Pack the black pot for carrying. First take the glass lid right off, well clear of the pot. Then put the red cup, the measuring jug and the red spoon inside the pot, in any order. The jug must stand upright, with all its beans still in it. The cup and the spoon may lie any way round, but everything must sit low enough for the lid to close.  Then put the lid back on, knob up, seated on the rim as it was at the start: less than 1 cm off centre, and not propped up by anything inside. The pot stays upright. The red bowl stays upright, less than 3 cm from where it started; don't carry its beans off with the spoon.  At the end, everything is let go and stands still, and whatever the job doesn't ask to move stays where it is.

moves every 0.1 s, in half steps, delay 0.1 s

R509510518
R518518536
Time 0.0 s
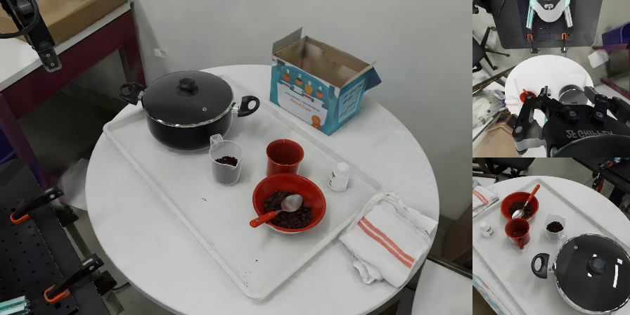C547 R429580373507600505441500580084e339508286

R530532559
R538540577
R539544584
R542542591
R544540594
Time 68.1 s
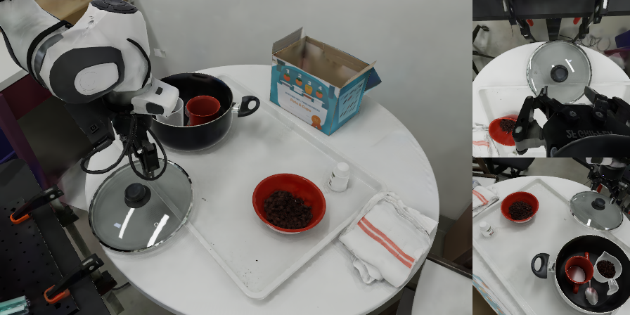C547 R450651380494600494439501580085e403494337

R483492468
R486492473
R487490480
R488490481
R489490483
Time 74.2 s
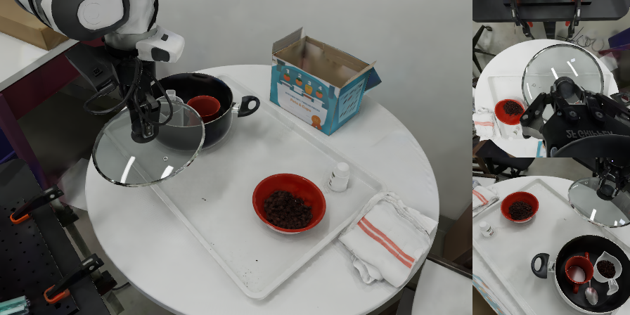C547 R454632394492599493438501579045e395491333

R517494599495502512490
R513488586496502509490
R513488590496500509490
R514488592494500510490
R516486600494500510490
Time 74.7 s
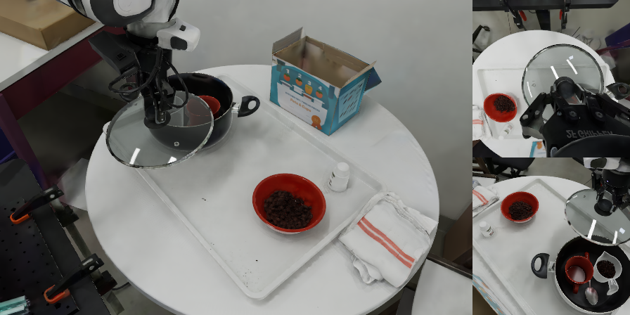C547 R458633408488599491439500579045e404496343

R513484586494500510490
R514486587494498510490
R515486591494498510490
R517484599494498510490
R513482586495498507490
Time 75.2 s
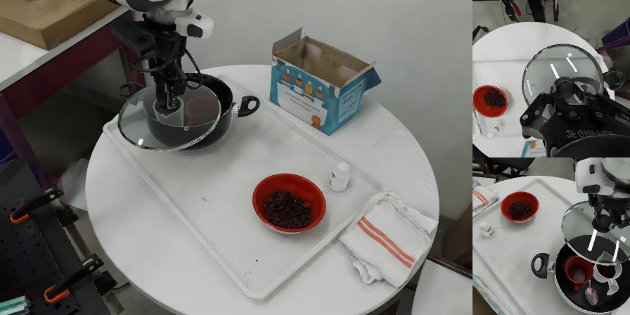C547 R462634421485598488439500579045e411501351

R513484590495500507490
R512482588493500508490
R513480586493498508490
R511480582496498509490
R505478563495498507490
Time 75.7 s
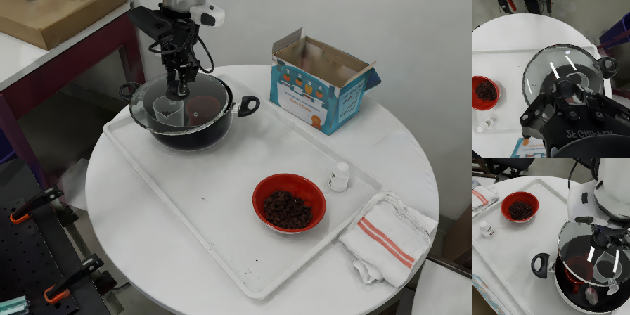C547 R466636436482597486439501579045e418510360

R501478554497498506490
R499476546497498506490
R496472545497500506490
R494470541497500506490
R494470537497498506490
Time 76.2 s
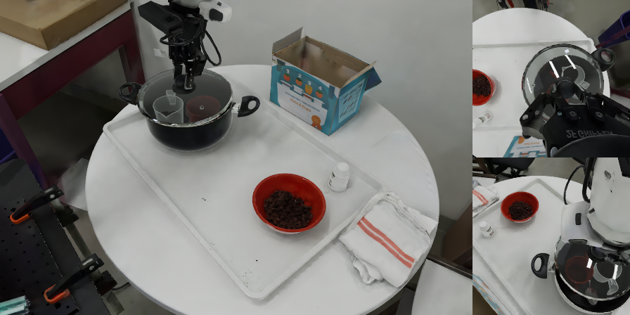C547 R469637442481597484439501579045e421515365

R493470535498498505490
R492472533498498505490
R491470531498498505490
R490470528498498505490
R487470523
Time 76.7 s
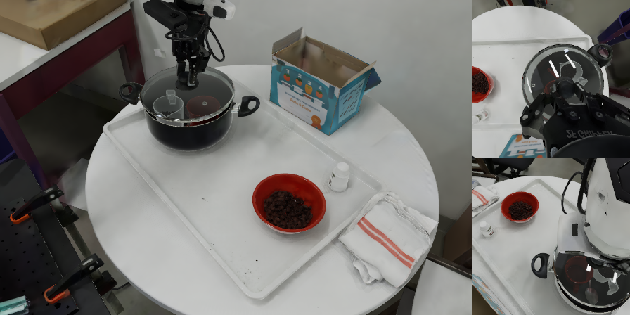C547 R470637446480597483439501579045e422519367

R484468517
R484468513
R483468511
R483466511
R485470510
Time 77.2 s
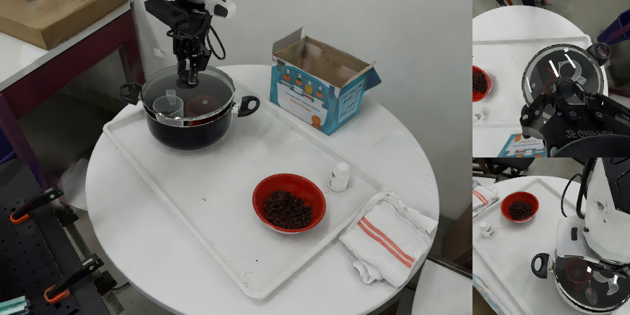C547 R470637447480596483439501579045e423520368

R489478506
R494486501
R497494495
R499496494
R499498494
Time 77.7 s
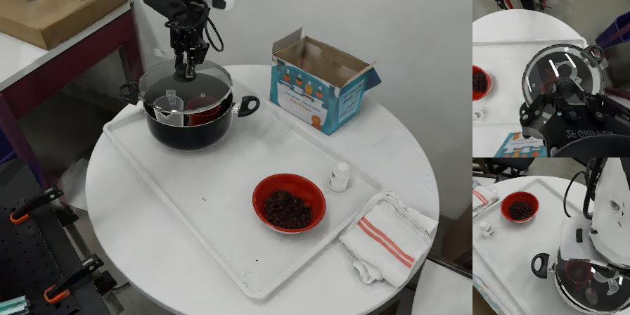C547 R469634449479596482438501579045e422520368

R499498494
R497498495
R497498495
R495500496
R494500497
R495502498
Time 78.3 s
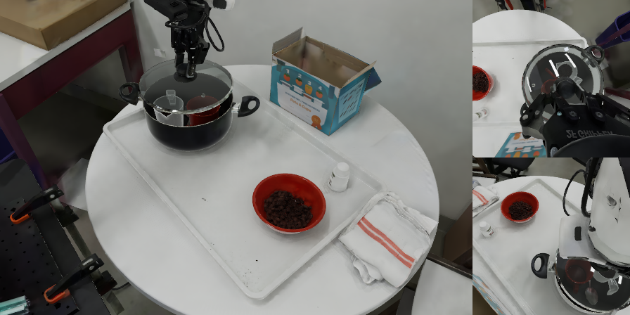C547 R469633448479596482438501579045e422520368

R496502500
hold
hold
hold
hold
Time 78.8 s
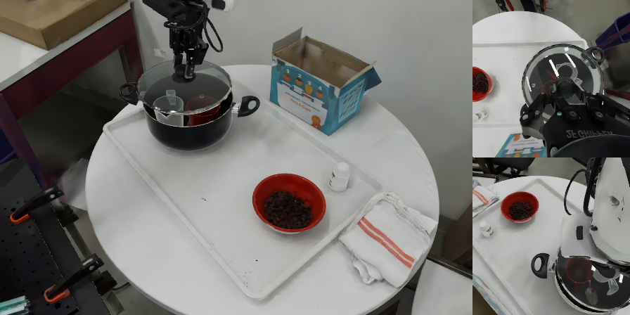C547 R468633448478596482438500579045e422519368

hold
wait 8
R504516503
R506528503
R507536505
R508540507
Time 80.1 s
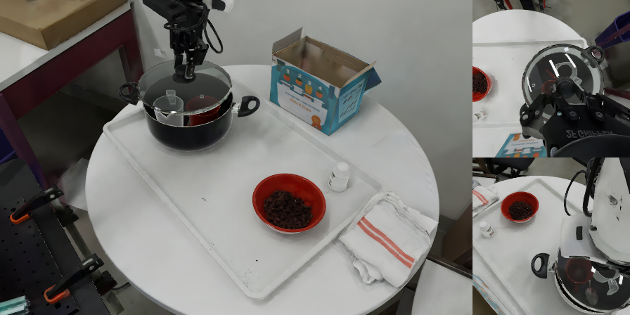C547 R468635448478596483439500579045e422520368

R508540507
R508536507
R510532506
R510528506
R510528506
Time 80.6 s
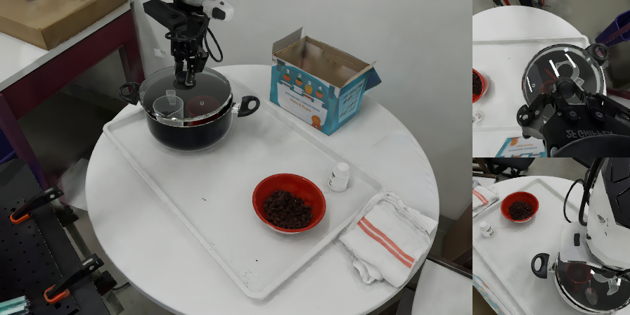C547 R468639448478596483439500579045e424522369

R510528506
R510524506
R512518505
R511514503
R512512505
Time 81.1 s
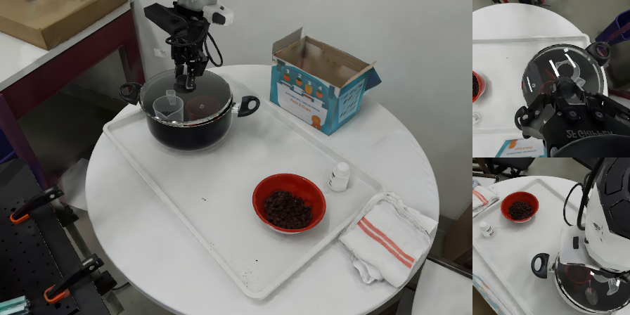C547 R468642448478596483439499579045e424523370

R512510505
R512510505
R512510505
R512508505
R509506504
R507502501
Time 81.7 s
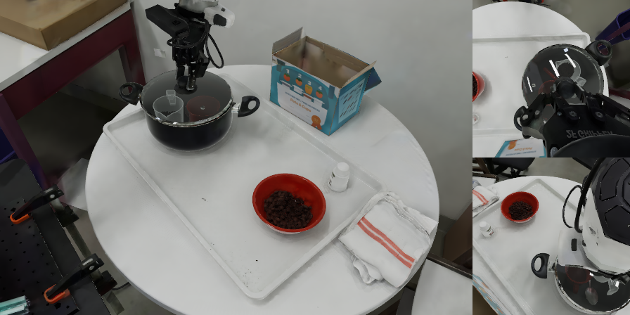C547 R469643449478596484439499579045e425524370

hold
hold
R498496496
R499496498
R499496498
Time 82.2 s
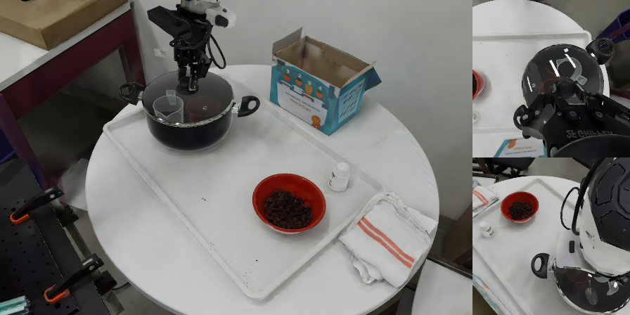C547 R470643449478596483438500579045e425525371

R499496498
R499496498
R498496496
R498498496
hold
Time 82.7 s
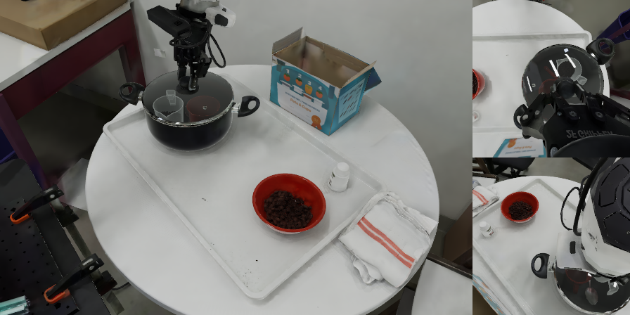C547 R470643449478596483438500579045e425525371

hold
hold
R498500496
R498502496
R496502497
R496504497
R496506497
R496508497
R496510497
R496510497
R496510497
R496510497
R496510497
R496510497
R497508499
R498504501
R498504501
R498504501
R498504501
R498504501
R498504501
R498504501
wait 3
R500504500500500500525
